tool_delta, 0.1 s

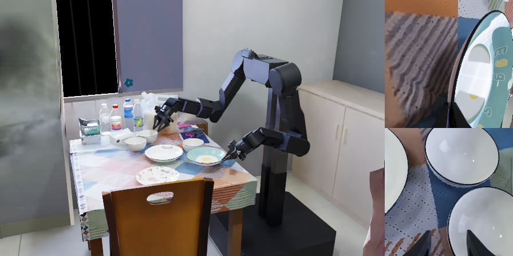R -200 696 1896, -53 73 -44, -75 -17 64, 33. L 150 729 1564, -76 63 13, -57 -75 32, 3. Camera 796, 0 34 94, 100 0 0

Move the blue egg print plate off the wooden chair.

R500500500500500500501 L499499499500500500497
